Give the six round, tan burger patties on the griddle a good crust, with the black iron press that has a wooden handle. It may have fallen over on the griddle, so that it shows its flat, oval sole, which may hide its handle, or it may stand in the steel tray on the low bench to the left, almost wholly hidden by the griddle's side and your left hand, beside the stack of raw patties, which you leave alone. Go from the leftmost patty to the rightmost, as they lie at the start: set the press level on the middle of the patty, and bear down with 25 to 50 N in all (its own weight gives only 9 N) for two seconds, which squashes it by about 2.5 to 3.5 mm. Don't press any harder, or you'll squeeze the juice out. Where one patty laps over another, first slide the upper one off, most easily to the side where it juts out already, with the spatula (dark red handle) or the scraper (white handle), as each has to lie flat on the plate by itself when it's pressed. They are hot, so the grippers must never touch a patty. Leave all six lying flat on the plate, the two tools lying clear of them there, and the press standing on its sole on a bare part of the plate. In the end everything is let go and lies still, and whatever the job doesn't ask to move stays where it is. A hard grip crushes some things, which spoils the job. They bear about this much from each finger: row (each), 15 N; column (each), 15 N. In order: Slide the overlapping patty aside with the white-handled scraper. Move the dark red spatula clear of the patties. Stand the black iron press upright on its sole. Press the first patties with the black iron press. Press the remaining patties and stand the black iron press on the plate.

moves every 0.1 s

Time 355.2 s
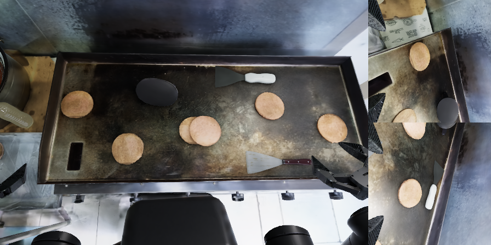C571 R608652282468558575591498540095e599665186 L391656278531560574592500461095e404666182

R497502509499499499500
R495504519499498499500
R490506534495490493494
R487508545492483487494e551461531
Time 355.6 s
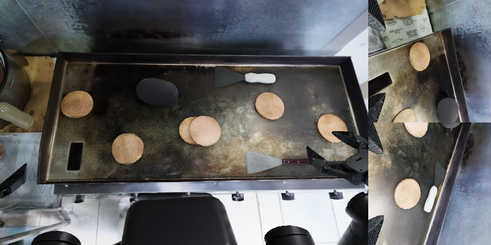C571 R606654290466562571589496545094e605662191 L391656278531560574592500461095e404666182

R483508556490479484489e557447545
R484510560488478483492
R483509563488477483489
R483507559490480484492
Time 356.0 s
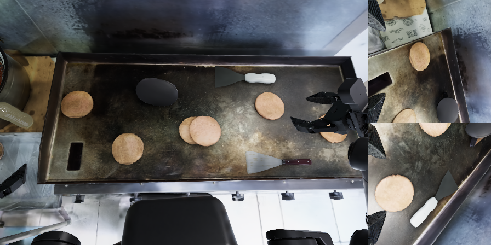C571 R599659314462580547568489573083e626639212 L391656278531560574592500461095e404666182

R494501538495489489495
R496497528497491492492
R495501529496491492494
R502496521498495493495e495489527
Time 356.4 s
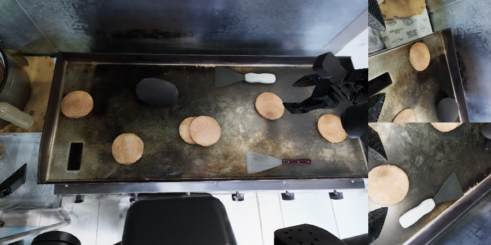C571 R597663328467589533553488584073e628623231 L391656278531560574592500461095e404666182

R495496538496489490500e479504553
R485506555491481487494
R476510567489476484494e445496591
R476507566491476483495e438483584
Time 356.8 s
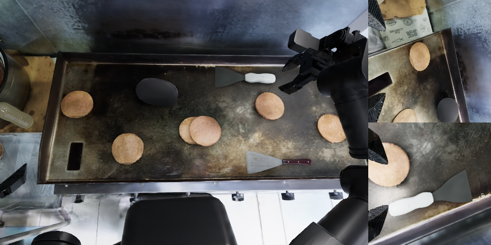C571 R595668344477596515532493595068e617624253 L391656278531560574592500461095e404666182

R478506558492480486500
R487505539494487490500
R488504524496492494500
R495501512498496497500
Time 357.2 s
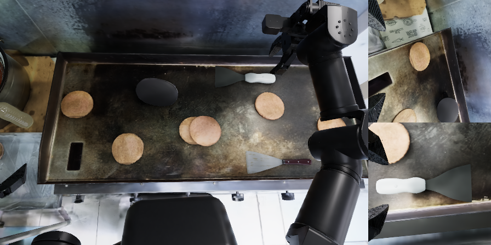C571 R590671361491600501508500600066e596617275 L391656278531560574592500461095e404666182

R498500504
hold
hold
hold
R499509501500500500494
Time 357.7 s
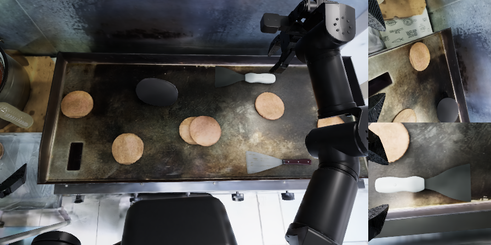C571 R590672362491600501508500600066e594617276 L391656278531560574592500461095e404666182

R497517501500500500494
R495533499499500500491
R494544498499499500494
R494544496
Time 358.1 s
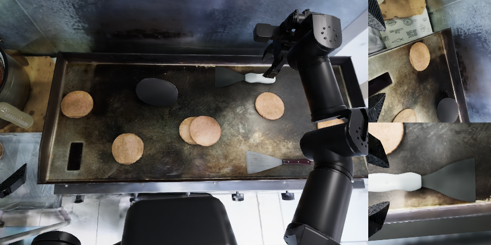C571 R588684363492600501508499600057e593621276 L391656278531560574592500461095e404666182

R495539497
R496529498
R497521497e499504499
R498511498500500500460e502500499
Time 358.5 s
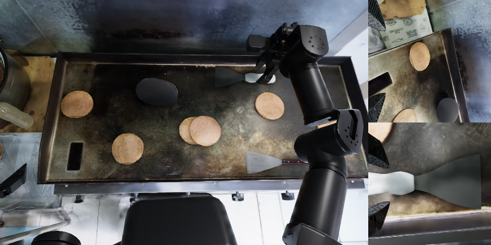C571 R586694362491600501507500600057e592625276 L391656278531560574592500461095e404666182

R502503499500501499460
R501499500500500500460
R500499500500500500468
R500499500500500500468
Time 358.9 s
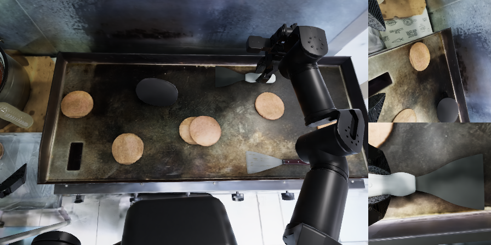C571 R587695362492600501508500600033e592624276 L391656278531560574592500461095e404666182

R499499500500500500468
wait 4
R500490500
R500481500
R490471499502495502490
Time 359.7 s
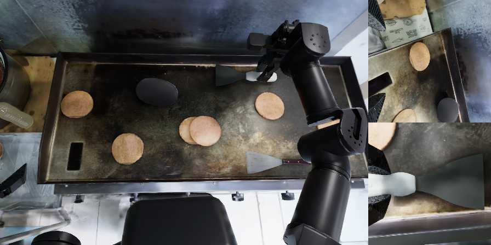C571 R587692362492600500508501600033e593623276 L391656278531560574592500461095e404666182

R481467496503491503490
R468477492506483505490
R458489489508477507490
R455499484507475507490
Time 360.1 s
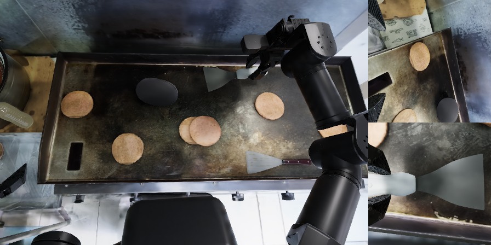C571 R573681359484599505484492598033e600623271 L391656278531560574592500461095e404666182

R454501483507475507490
R452500484507475508490
R452500484507475508490
R452500484507475507490
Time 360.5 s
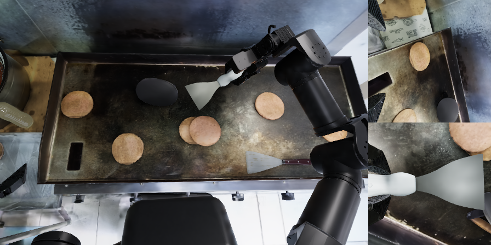C571 R551681353470595508447477581033e601627269 L391656278531560574592500461095e404666182

R451500484507475507490
R449500485507475508490
R449500485507475508490
R454507486505482506490
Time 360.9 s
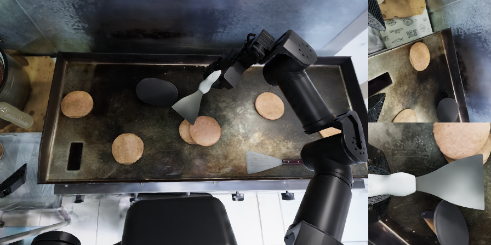C571 R530680347458591506425462554033e597629271 L391656278531560574592500461095e404666182

R457513487503488504490
R469516489501493502490
R478514492
R490509496
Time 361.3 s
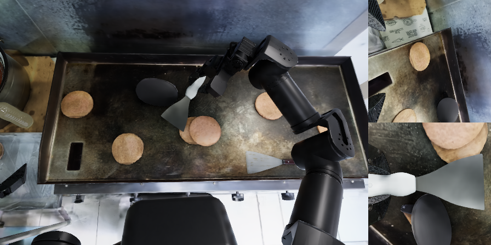C571 R519685344456590504422459547033e593632273 L391656278531560574592500461095e404666182

R495504497
hold
hold
hold
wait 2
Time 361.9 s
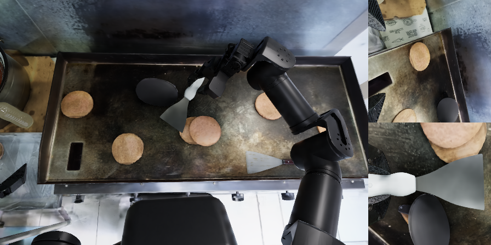C571 R518686344455589503422459547033e592633273 L391656278531560574592500461095e404666182

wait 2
R501506500
R502512500
R506515498
R509515497
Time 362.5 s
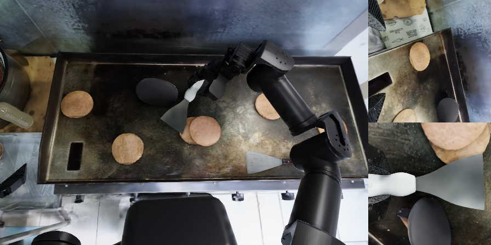C571 R518689344455589504422459547033e593634272 L391656278531560574592500461095e404666182

R518510496
R525504495
R528501494
R528500494
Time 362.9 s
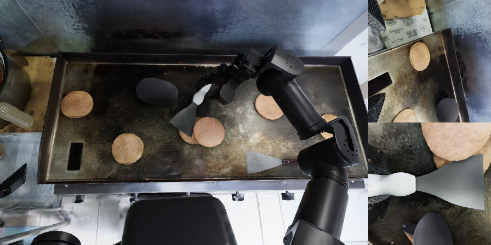C571 R528692341455589503422459547033e598634268 L391656278531560574592500461095e404666182

R528500494
R527500494
R527500494e514503488
R528500494e513503488
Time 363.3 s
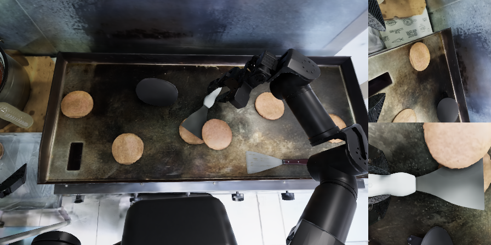C571 R538692338455589503422459547033e604634264 L391656278531560574592500461095e404666182

R527502494
R527503494
R527502495
R528502495
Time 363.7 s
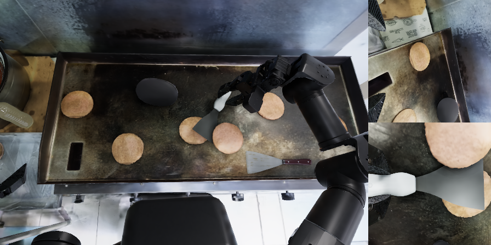C571 R549693335455589503421459546033e608633260 L391656278531560574592500461095e404666182

R520501497
R512500498
R494498502
R482498505
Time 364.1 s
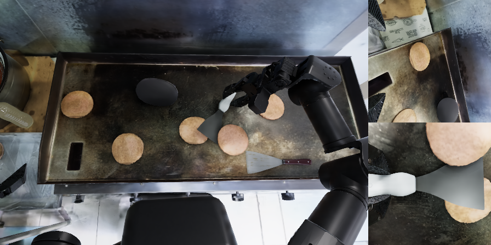C571 R551693335456589504422459548033e609633259 L391656278531560574592500461095e404666182

R478487505
R481476504
R487473504e496499504
R491474503e497499503
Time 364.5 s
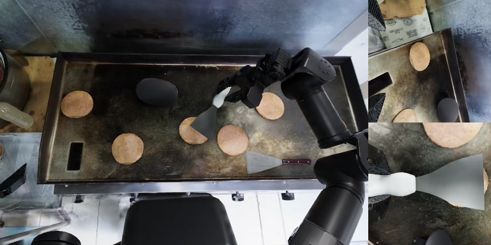C571 R545685337456590503422460547033e607632262 L391656278531560574592500461095e404666182

R495485501
R498495501
hold
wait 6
R508500505499504497490
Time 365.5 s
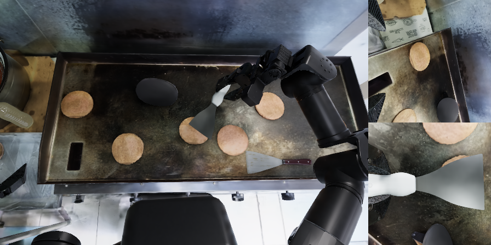C571 R544683337455589503422459547033e607632262 L391656278531560574592500461095e404666182

R515500510497507494490
R526500517495512490490
R534501523494516487490
R539500527493518485490
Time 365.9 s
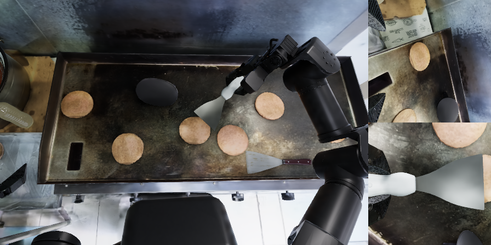C571 R557684344472596502429477566033e604629266 L391656278531560574592500461095e404666182

R542500530492520484490
R538503528493520485490
R533507525493519485490
R519519516496510491490
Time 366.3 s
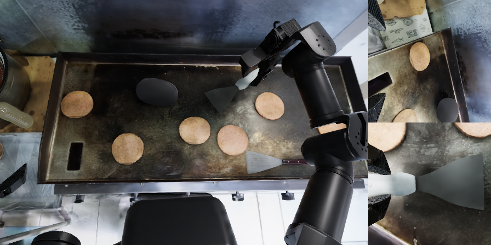C571 R573687354492600496447499585033e596625274 L391656278531560574592500461095e404666182

R506527509499502498490e486497508
R505525501e494499503
R506516499
R501507500500500500524
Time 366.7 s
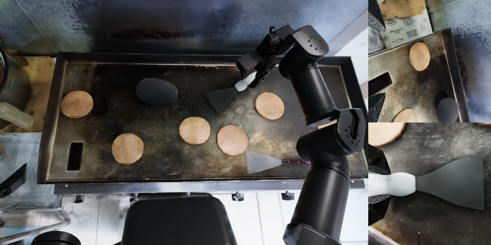C571 R574694356492600496448500586033e592624276 L391656278531560574592500461095e404666182

R500503499500500500524
R501502499500500499521
R501503499500500499509
R502503499
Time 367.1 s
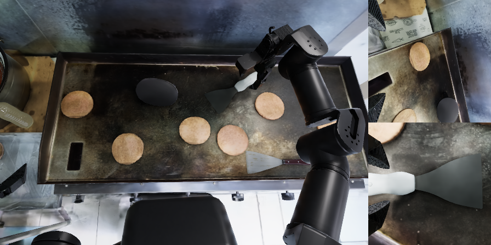C571 R574694356492600496448499586055e592624276 L391656278531560574592500461095e404666182

R502503498
R501502499
hold
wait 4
R500490500
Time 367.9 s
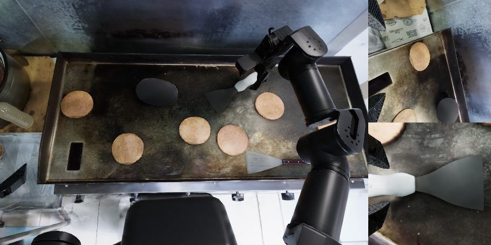C571 R574695355493600495448500586055e593624275 L391656278531560574592500461095e404666182

R501481500
R501462501
R502448502
R509448488501503501500
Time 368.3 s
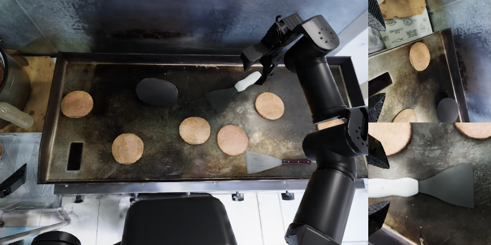C571 R575680354493600495449501586055e597620273 L391656278531560574592500461095e404666182

R516454471501506501500
R527474455501509500500e558488457
R531490446501510500500e558488448
R537497441500510498500
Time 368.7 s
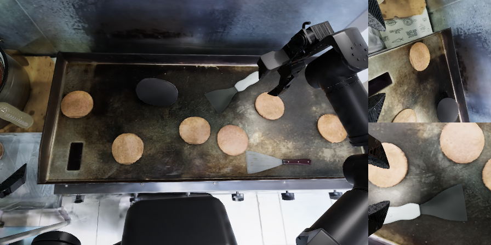C571 R582671338491600497459499591055e614616259 L391656278531560574592500461095e404666182

R533497442500511499500
R532498442500511499495
R532499442500511499495
R532500441499511499500
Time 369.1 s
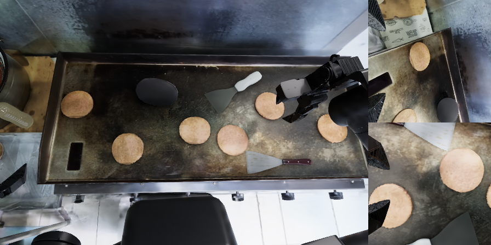C571 R593670315491600498475499597052e628611235 L391656278531560574592500461095e404666182

R532500441499511499500
R532501442500511499500
R533503441500511499500
R530503445499511499500
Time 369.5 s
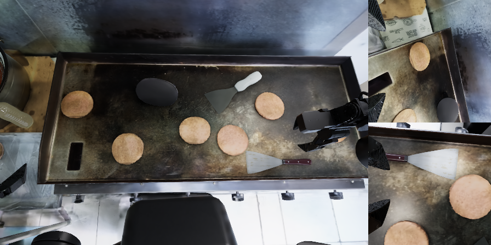C571 R604671292491600500490499599051e632600209 L391656278531560574592500461095e404666182

R527502450499510499500
R519501464499507500500e490474461
R514500475499505500500e491479474
R508501486
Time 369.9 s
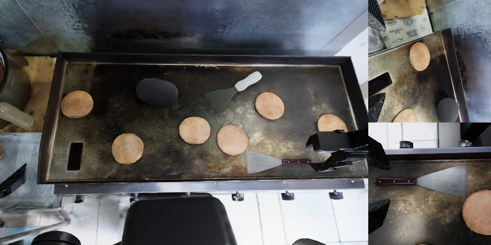C571 R611671276491600500500500600051e628590192 L391656278531560574592500461095e404666182

R501500494
R498500498
hold
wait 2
R497508499500500500494
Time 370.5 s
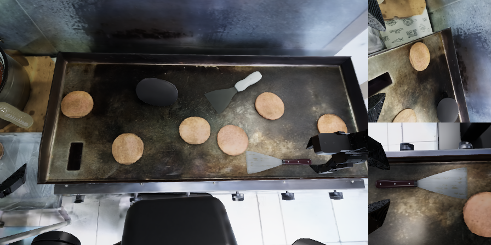C571 R611672275491600500501500600050e628590191 L391656278531560574592500461095e404666182

R496517499500500500494
R494531498500500500491
R493541498500500500494
R493541496
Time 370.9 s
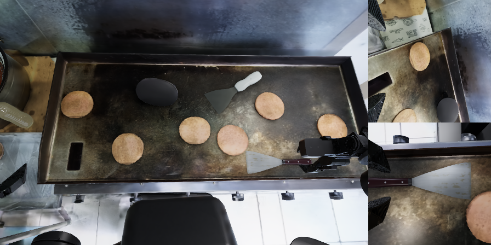C571 R610685275492600502501499600042e629591194 L391656278531560574592500461095e404666182

R495537496
R497527497
R498519498
R500509500499500500460
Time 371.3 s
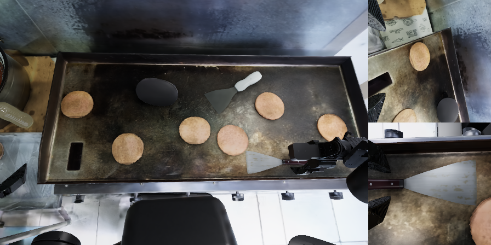C571 R608694275491600501501500600036e630593197 L391656278531560574592500461095e404666182

R500503500499500500460
R501501500500500500470
R500500500500500500483
R500500500500500500483
R500500500500500500483
R501500500
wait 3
R505500499500498500490
